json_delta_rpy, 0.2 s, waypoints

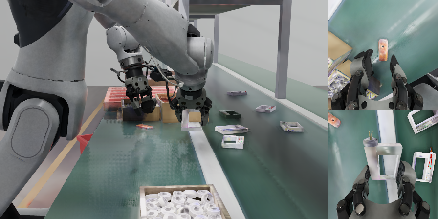R 386 -167 62, 8 61 -79, 99 -12 0, 60. L 246 -4 52, 26 -23 -94, -67 -74 0, 33. Camera 282 -1275 309, 2 98 -19, 100 -2 0

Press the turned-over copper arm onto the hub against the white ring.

{"right": {"rotation": {"roll": 0.1, "pitch": 0.0, "yaw": 0.1}, "grip": 0.17}, "left": {"position": {"x": 4.3, "y": -5.7, "z": -19.5}, "rotation": {"roll": -0.2, "pitch": 0.0, "yaw": -0.2}}}
